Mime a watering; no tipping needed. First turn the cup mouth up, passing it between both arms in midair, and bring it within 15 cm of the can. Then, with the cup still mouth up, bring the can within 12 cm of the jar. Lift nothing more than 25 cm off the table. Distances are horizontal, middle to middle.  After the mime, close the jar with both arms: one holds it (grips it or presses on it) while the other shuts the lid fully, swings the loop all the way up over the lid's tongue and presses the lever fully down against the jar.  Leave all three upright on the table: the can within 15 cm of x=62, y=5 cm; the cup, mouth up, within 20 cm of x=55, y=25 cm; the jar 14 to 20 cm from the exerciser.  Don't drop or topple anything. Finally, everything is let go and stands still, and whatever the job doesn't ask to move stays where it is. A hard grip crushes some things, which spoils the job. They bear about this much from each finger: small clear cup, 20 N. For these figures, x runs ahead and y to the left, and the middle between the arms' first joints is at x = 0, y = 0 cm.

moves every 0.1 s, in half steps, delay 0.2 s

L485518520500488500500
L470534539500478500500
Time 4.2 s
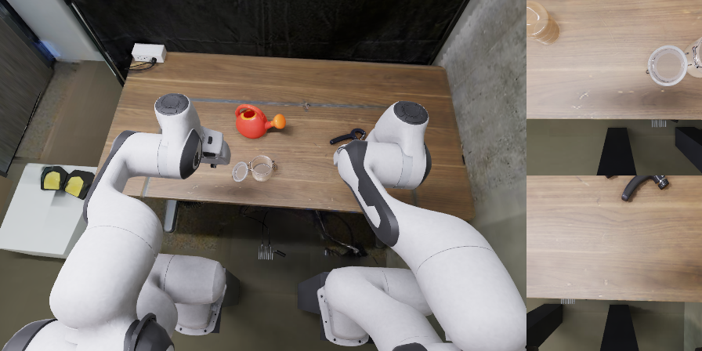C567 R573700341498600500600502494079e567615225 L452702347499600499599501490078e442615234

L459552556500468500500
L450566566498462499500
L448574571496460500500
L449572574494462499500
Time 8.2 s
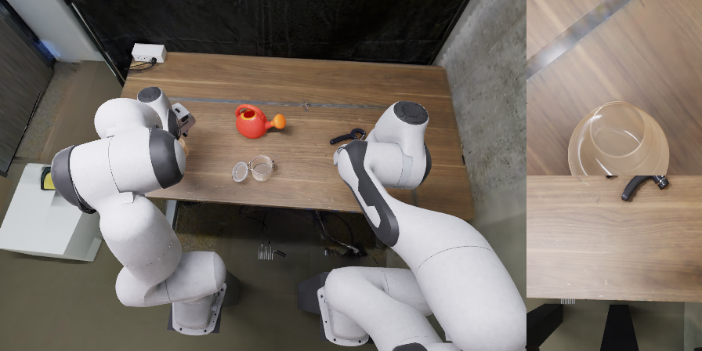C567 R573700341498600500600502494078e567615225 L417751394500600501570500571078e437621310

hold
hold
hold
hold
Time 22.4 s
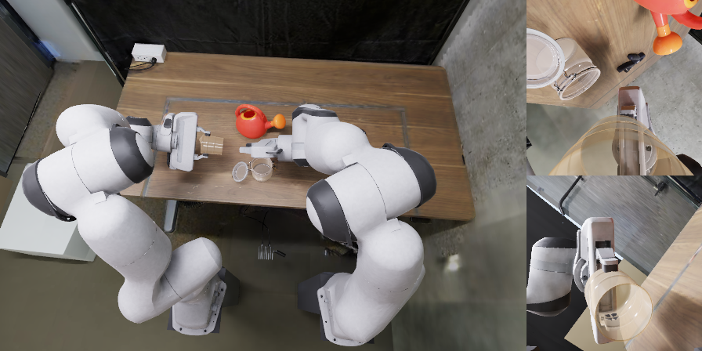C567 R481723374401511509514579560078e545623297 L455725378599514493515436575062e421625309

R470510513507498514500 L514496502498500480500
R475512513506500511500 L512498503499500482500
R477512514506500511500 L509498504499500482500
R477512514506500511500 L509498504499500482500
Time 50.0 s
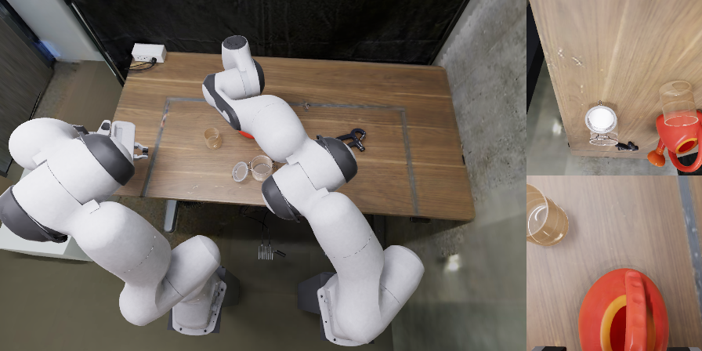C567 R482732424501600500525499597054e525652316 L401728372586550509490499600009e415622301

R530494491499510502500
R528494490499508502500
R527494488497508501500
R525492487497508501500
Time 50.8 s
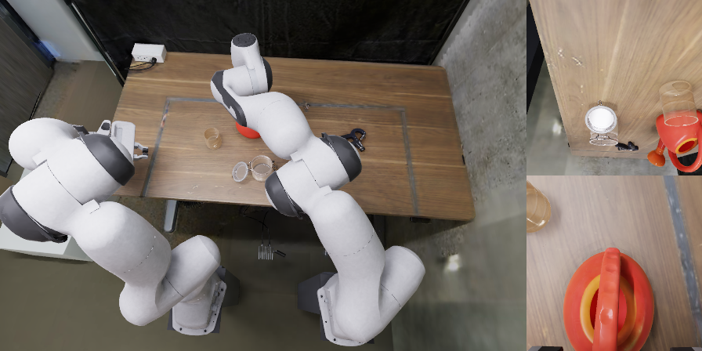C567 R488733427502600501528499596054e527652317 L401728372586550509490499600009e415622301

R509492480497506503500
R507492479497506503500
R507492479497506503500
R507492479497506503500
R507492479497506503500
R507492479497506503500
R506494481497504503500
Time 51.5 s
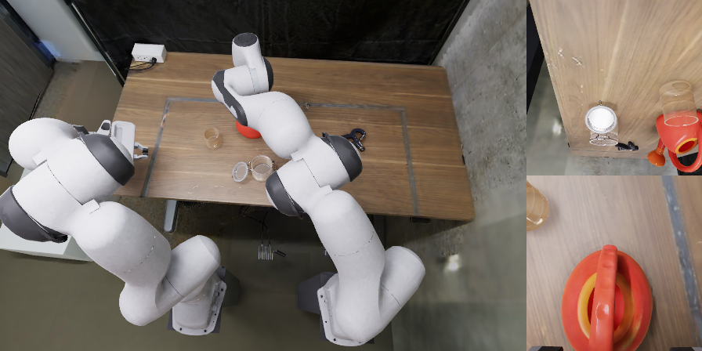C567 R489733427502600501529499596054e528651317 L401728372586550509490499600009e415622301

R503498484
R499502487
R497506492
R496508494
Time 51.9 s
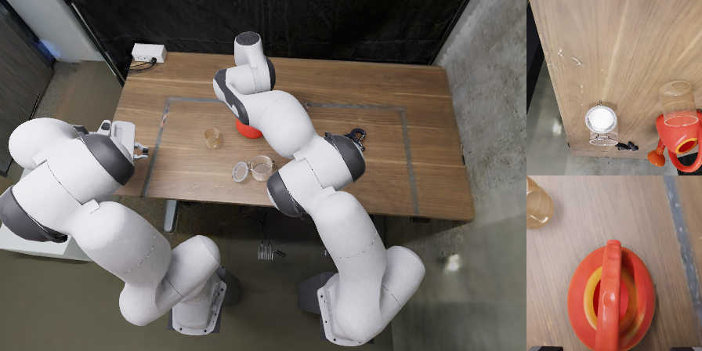C567 R490731426501600500530500595054e528649316 L401728372586550509490499600009e415622301

R495508496
R495508496
R495506496
R494506498
R496506498
R496506498
R496506498
R496506498
R496506498
R496506498
R496504498
R498502499
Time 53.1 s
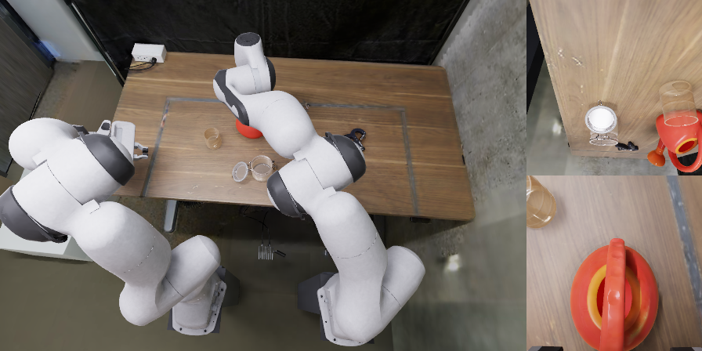C567 R490732425501600499530500595054e528649315 L401728372586550509490499600009e415622301

hold
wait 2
R499518502501504498500
R497532501
R497544501501506498500
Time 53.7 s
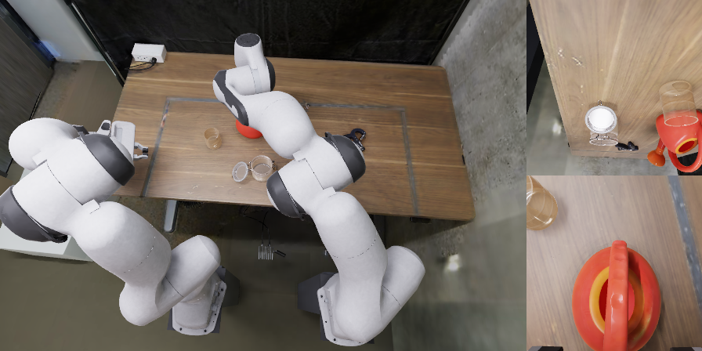C567 R490732425500600499531501595054e528649315 L401728372586550509490499600009e415622301

R497538503
R496538505
R495534507500502500500
R494532508
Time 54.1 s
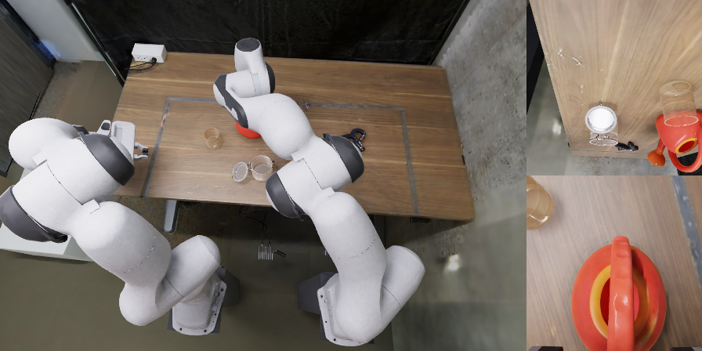C567 R490736424501600499533500594054e527650315 L401728372586550509490499600009e415622301

R494532508500502500500
R494532508
R494532508500504500500
R493532510
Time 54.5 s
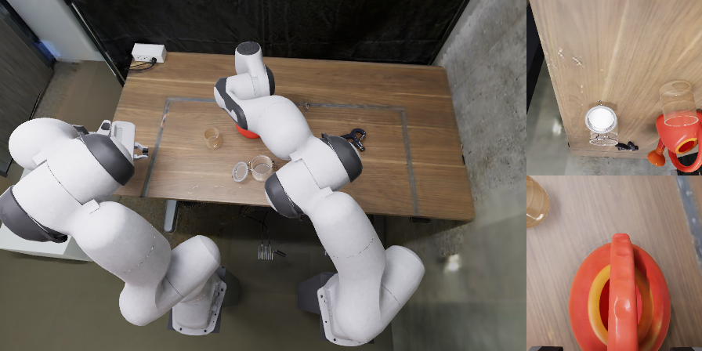C567 R490739424501600499534501594054e527651316 L401728372586550509490499600009e415622301

R493526510
R493520510
R493514510
R493512510
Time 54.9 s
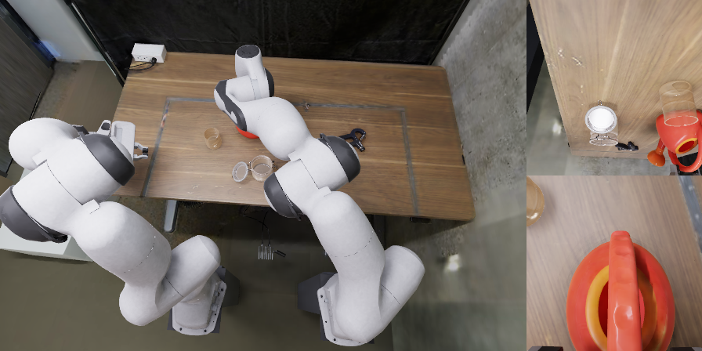C567 R490742424501600499536501593054e526652316 L401728372586550509490499600009e415622301

R493510510
R495508511
R498504510
R501500509
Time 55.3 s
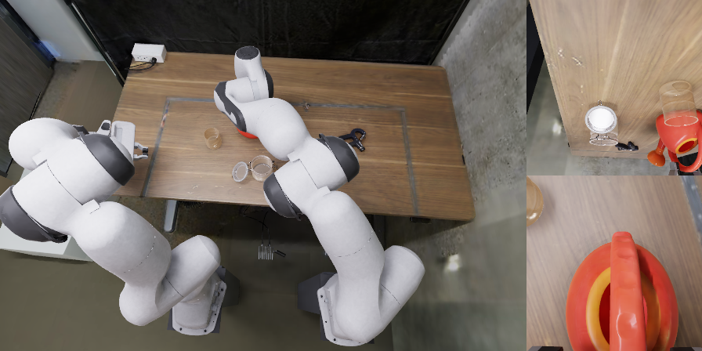C567 R489743424501600499536501593054e526653316 L401728372586550509490499600009e415622301

R500498504
hold
hold
R500498500500500500460
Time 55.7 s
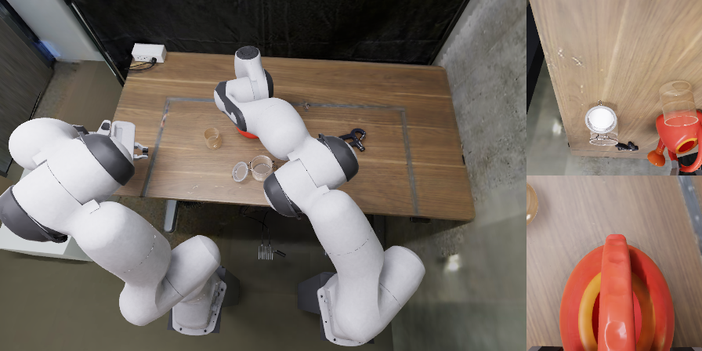C567 R489743425501600500536500593054e526654317 L401728372586550509490499600009e415622301

R500498500500500500460
R503498499500500500471
R503500499500500500493
R503500499500500500494
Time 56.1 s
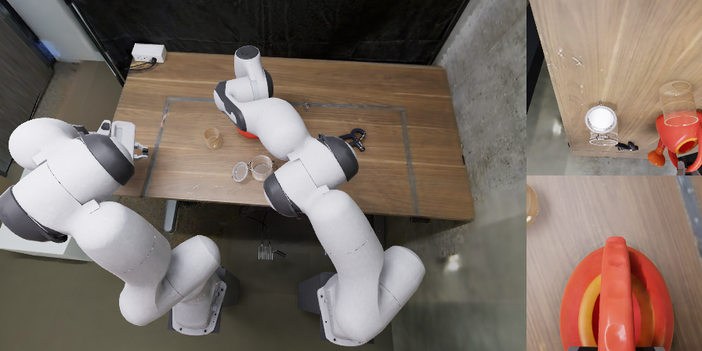C567 R489743425500600500536500593016e526654317 L401728372586550509490499600009e415622301

R503500499500500500494
R503500499500500500494
R503458499500500500504
R501414498
R502374496
R507346490
R517366460
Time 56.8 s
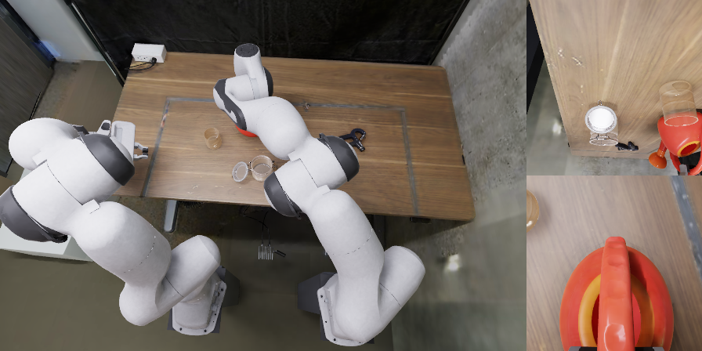C567 R487737426499600500536500593016e527652316 L401728372586550509490499600009e415622301

R527402431499500493500
R530442415499500493500
R533474392497498492500
R535490382499498493500
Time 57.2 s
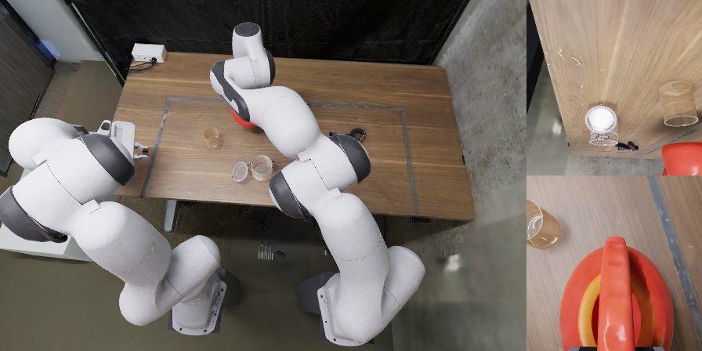C567 R488720423497600501536500593016e530643312 L401728372586550509490499600009e415622301

R537494383499498493500
R535494402501498494500
R533490412
R533488423
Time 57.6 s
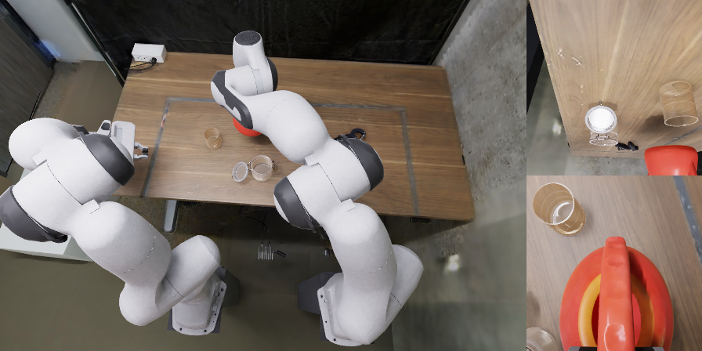C567 R489720410498600499536501593016e532634304 L401728372586550509490499600009e415622301

R531490428
R530490435
R528490440
R525492446
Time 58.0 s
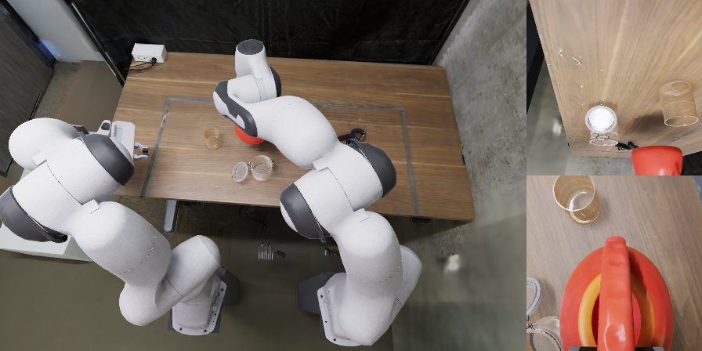C567 R491720404498600499536501593016e535629300 L401728372586550509490499600009e415622301

R524492449
R523492451
R522492453
R521490455
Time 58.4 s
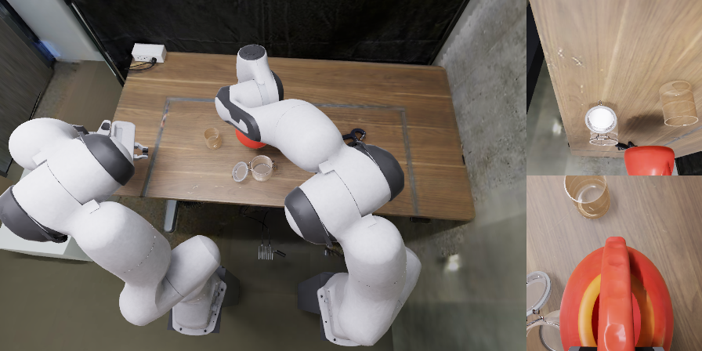C567 R492720400498600499536501593016e536627297 L401728372586550509490499600009e415622301

R521490461
R520490467
R519492471
R519492476
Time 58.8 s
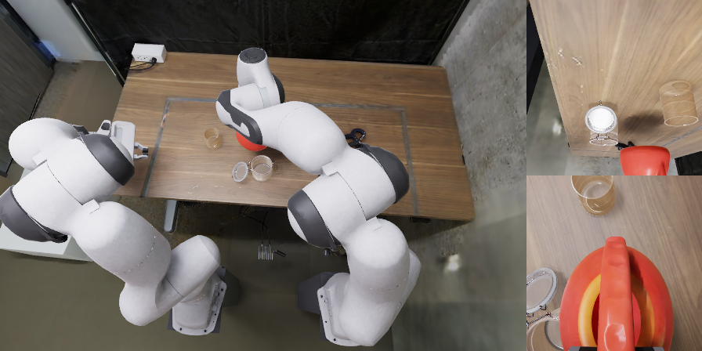C567 R492720398498600499536501593016e537625295 L401728372586550509490499600009e415622301

R515494476
R514498478
R513500479
R512500481
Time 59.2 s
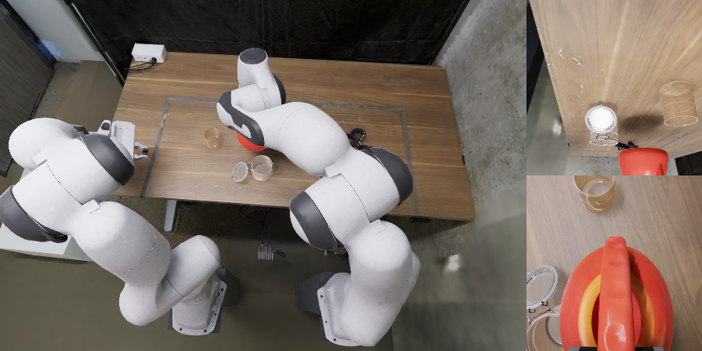C567 R493719397499600500536500593016e538624294 L401728372586550509490499600009e415622301

R512500481
R512500481
R512500481
R512500481
R512500481
R512500483
R507498488
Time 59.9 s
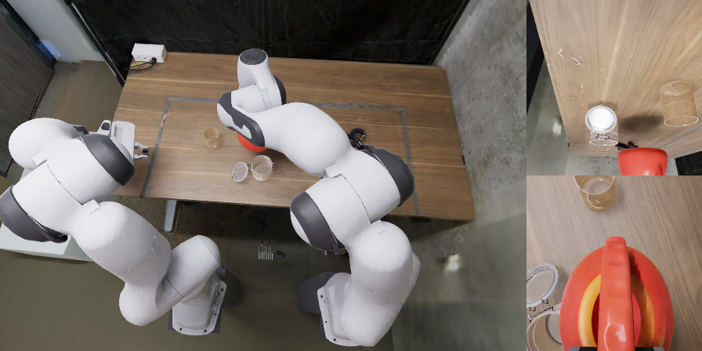C567 R494719396500600500536500593016e538623294 L401728372586550509490499600009e415622301

R505498493
hold
hold
hold
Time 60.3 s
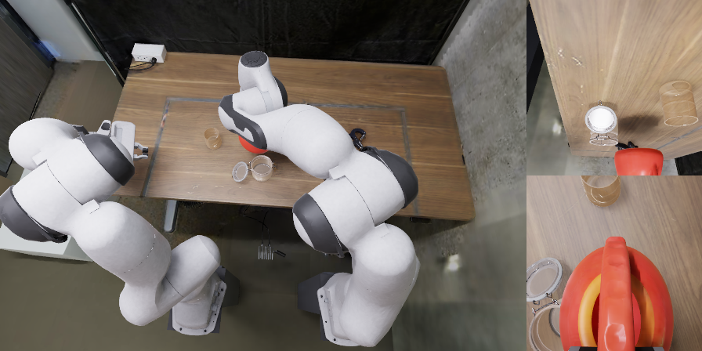C567 R494719395500600500535500594016e539623293 L401728372586550509490499600009e415622301

hold
R502502531
R505502561
R507502590
R504506587
R502514597
R496520602494496499500
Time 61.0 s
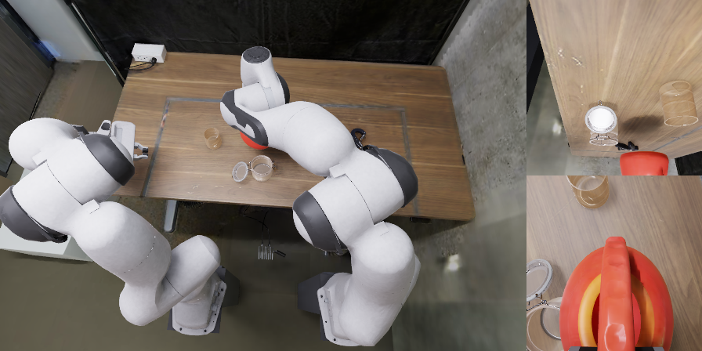C567 R497716403501600503537497593016e538625296 L401728372586550509490499600009e415622301

R492520612493496501500
R486520594492496503500
R487526597493496506500
R486530599493494506500
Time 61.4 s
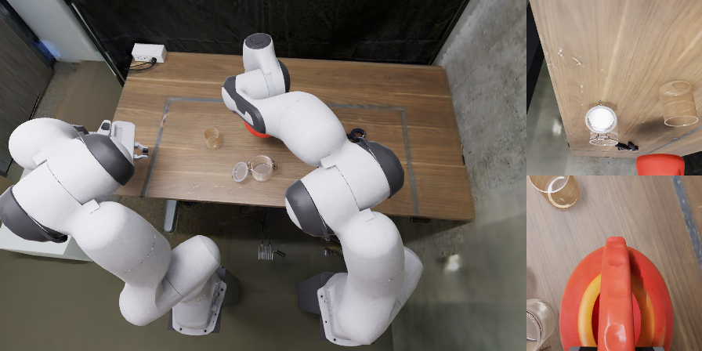C567 R499717415503600503538496592016e536632304 L401728372586550509490499600009e415622301

R487532607493494506500
R488530590493494506500
R486554579492494508500
R486576570492494508500
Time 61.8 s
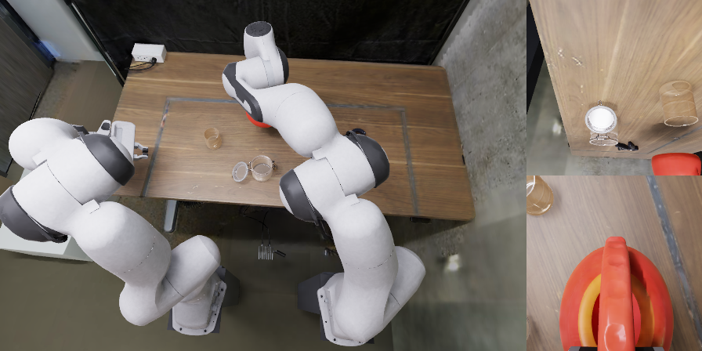C567 R500718425504600503538496592016e534639311 L401728372586550509490499600009e415622301

R485590565492494508500
R485598550492494508500
R485592535492494508500
R485582524494494508500
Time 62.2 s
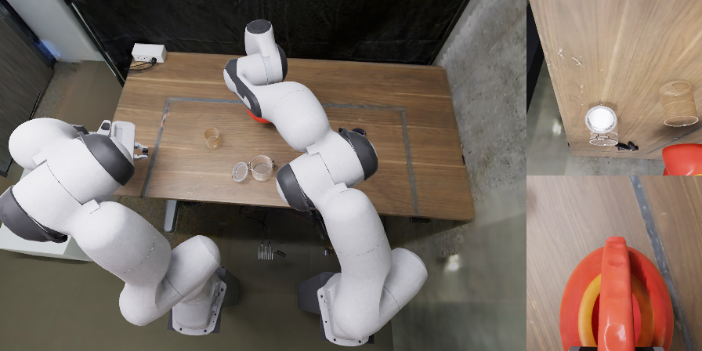C567 R500727432505600502538496592016e533648318 L401728372586550509490499600009e415622301

R483566519496494509500
R484548517497494512500
R487540516497494512500
R489538515495496511500
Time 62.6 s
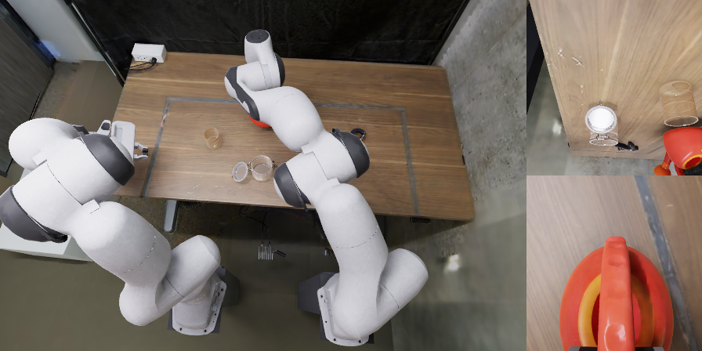C567 R500736433506600501538497593016e532654321 L401728372586550509490499600009e415622301

R490538513495496511500
R489540515495496511500
R489542515497496512500
R489542515497496512500
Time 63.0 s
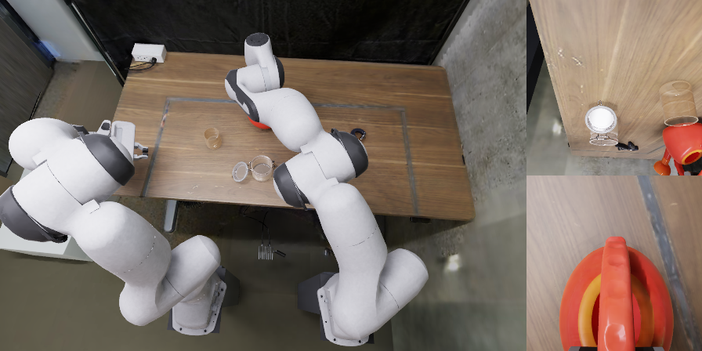C567 R500739433505600501538497593016e532656322 L401728372586550509490499600009e415622301

R489538515496496509500
R490532513496496509500
R490526513496496509500
R490522513497496512500
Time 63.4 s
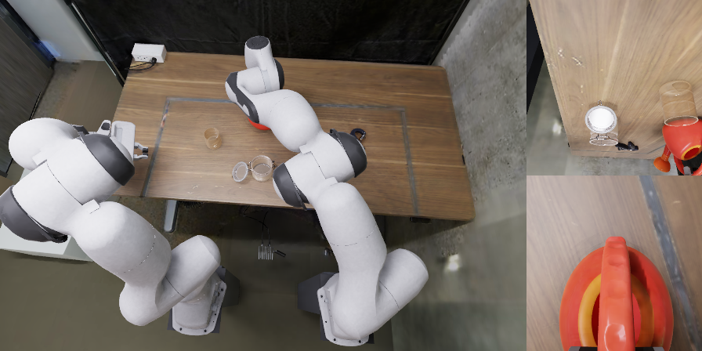C567 R500742434505600501538497593016e532657323 L401728372586550509490499600009e415622301

R489520515497496512500
R490520513495496511500
R490520513495496511500
R490520513496494509500
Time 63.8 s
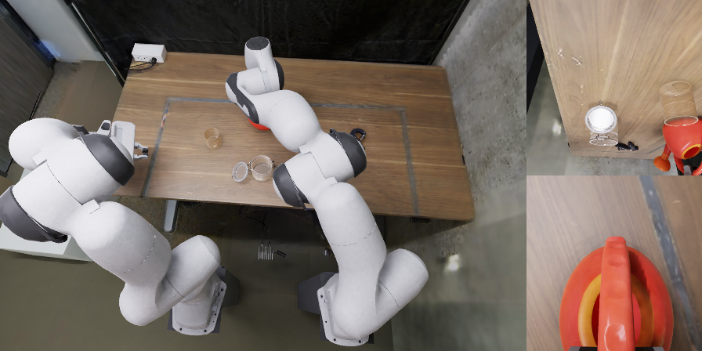C567 R500742434505600501538497593016e532657323 L401728372586550509490499600009e415622301

R490520513496494509500
R490520513496494509500
R491520511496496509500
R491520511496496509500
R491518511496496509500
R490514513497496507500
R491514511497498507500
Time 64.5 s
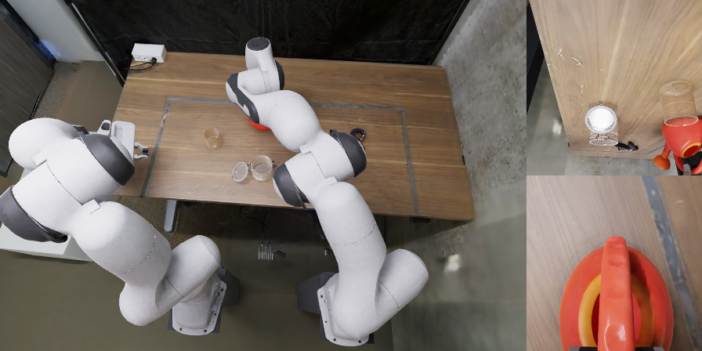C567 R500743434504600501537498593016e532658323 L401728372586550509490499600009e415622301

R491512511497498507500
R492512509497498507500
R492512509497498507500
R492512509497498507500
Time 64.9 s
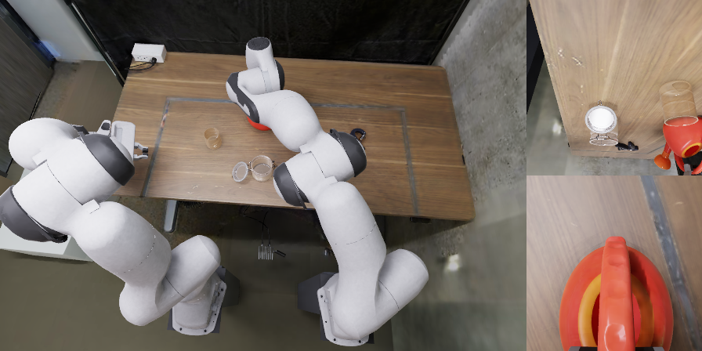C567 R500743434504600501537498593016e532658323 L401728372586550509490499600009e415622301

R490512509497498507500
R490512509497498507500
R492512508498498506500
R493512506
R494510504
R494510504
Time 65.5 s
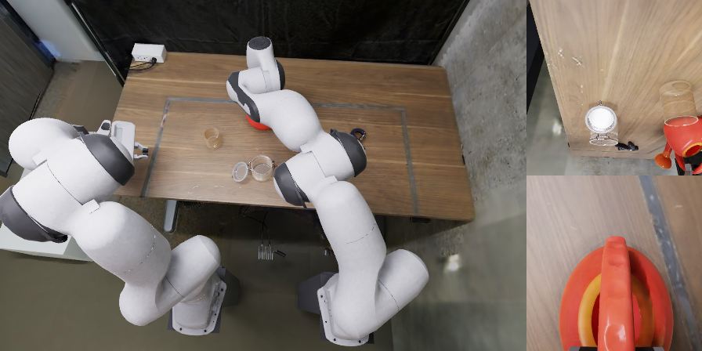C567 R499743435502600501537498593016e533659324 L401728372586550509490499600009e415622301

R494510504
R494510504
R494510504
R496510505
R497510503
R497510501
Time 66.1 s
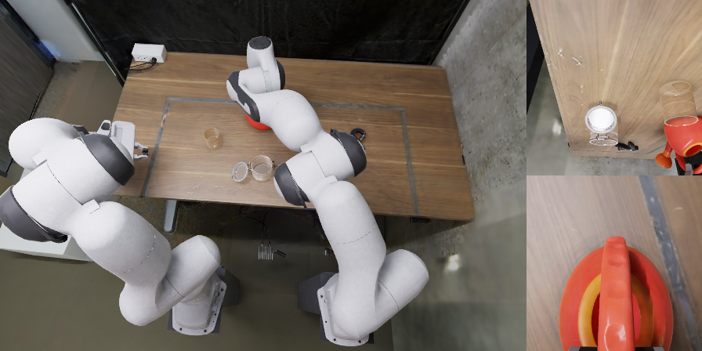C567 R499743435501600500536499593016e533659324 L401728372586550509490499600009e415622301

R497508501
R497508501
R498508499
R498508499500500500529
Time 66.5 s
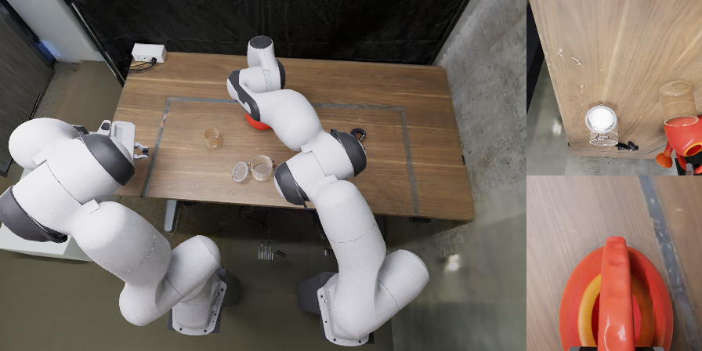C567 R499743435501600500536500593016e533660324 L401728372586550509490499600009e415622301

R498508499500500500529
R498508499500500500520
hold
hold
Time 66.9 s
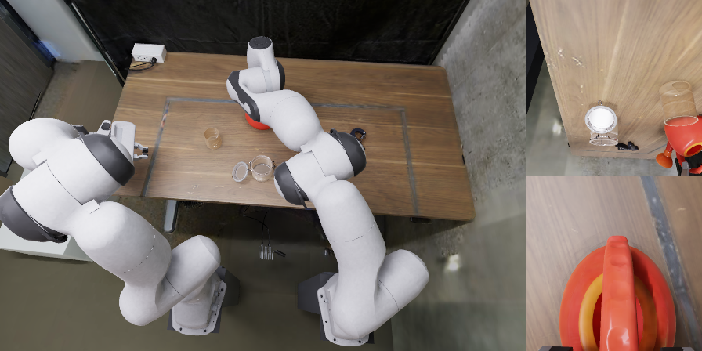C567 R499745435501600499536500593045e533660325 L401728372586550509490499600009e415622301

R499496502
R499494502
R499496502
hold
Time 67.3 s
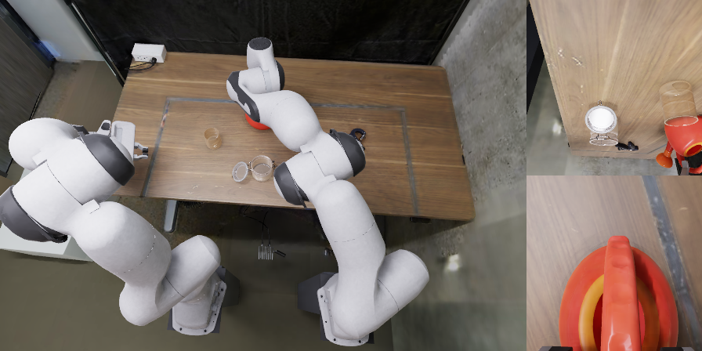C567 R498745435501600500536500593044e533660325 L401728372586550509490499600009e415622301

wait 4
R503454499
R503410499
R503404468499494506500
R505412432498490510500
R508436410495486513500
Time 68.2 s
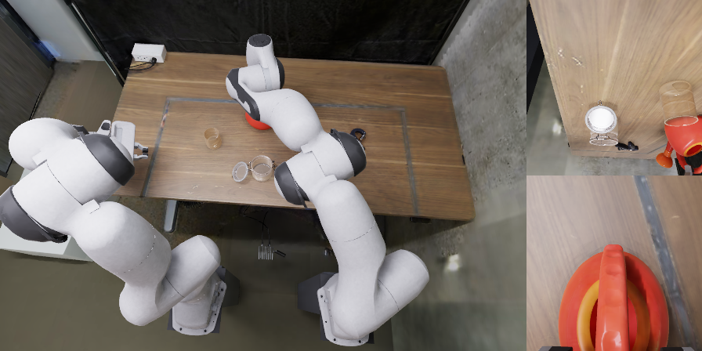C567 R497738437499600502535499594044e534657323 L401728372586550509490499600009e415622301

R510466385494484515500
R512488370495482517500
R513500362497482518500
R519508358497482518500
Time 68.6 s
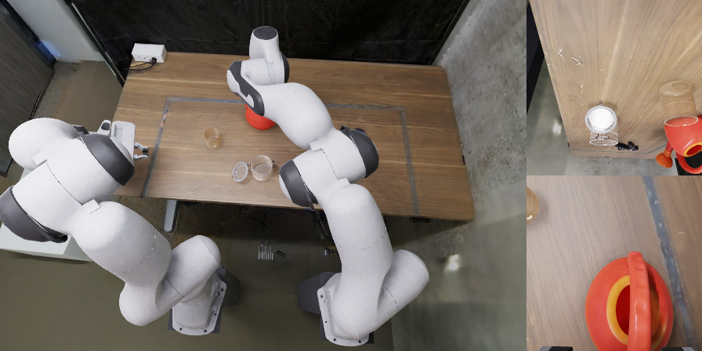C567 R497730429491600501528502596044e536646318 L401728372586550509490499600009e415622301

R524510356497482518500
R529512360498482521500
R535516363498480521500
R539518367498480519500
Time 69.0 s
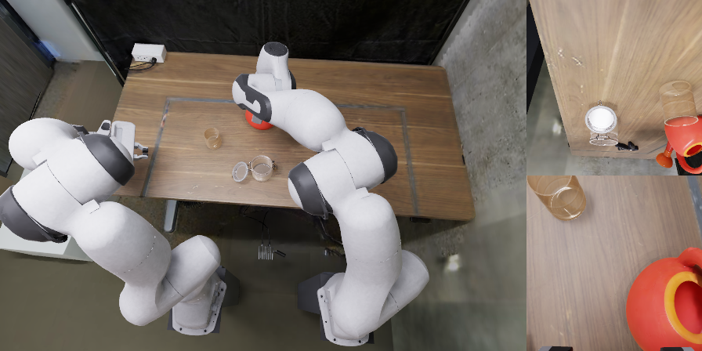C567 R498733412480598498518505598044e541634310 L401728372586550509490499600009e415622301

R540520369498482519500
R540520371498482519500
R538520370501482518500
R539520373501482518500
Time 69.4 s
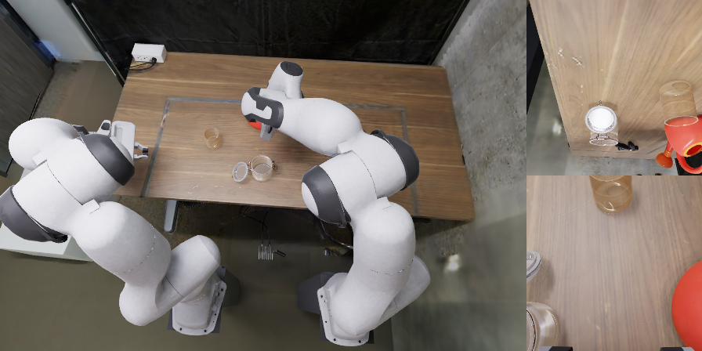C567 R502737400471596496510507599044e546628305 L401728372586550509490499600009e415622301

R540520371501480518500
R539520373499480517500
R536518379500482515500
R531510402500486511500
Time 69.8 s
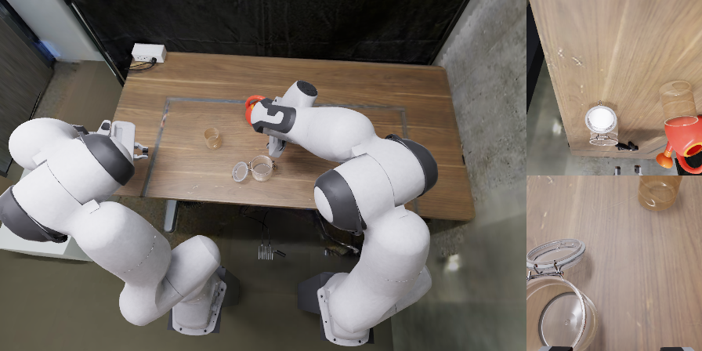C567 R506742386461592493500508600044e550623300 L401728372586550509490499600009e415622301

R527506411501488509500
R523504421501490507500
R521504426501490507500
R519504430502492505500
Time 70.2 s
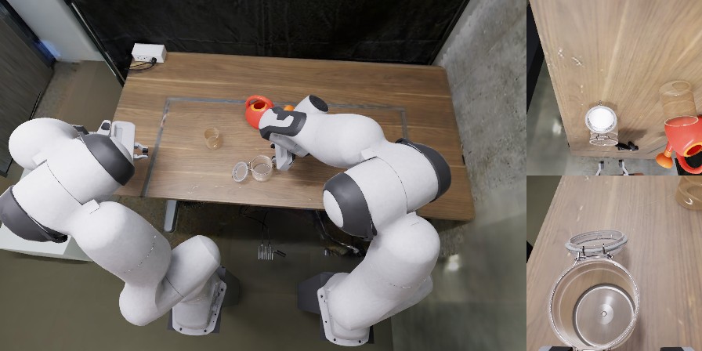C567 R509745376456589490494508599044e553621298 L401728372586550509490499600009e415622301

R518502436502492505500
R516500442501494503500
R516498446501494503500
R516498448501494503500
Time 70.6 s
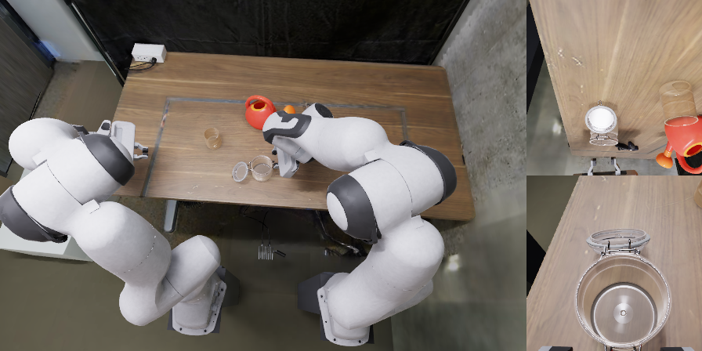C567 R511747371453588489490508599044e554620296 L401728372586550509490499600009e415622301

R516498448501494503500
R516498448501494503500
R513496453
R511494459
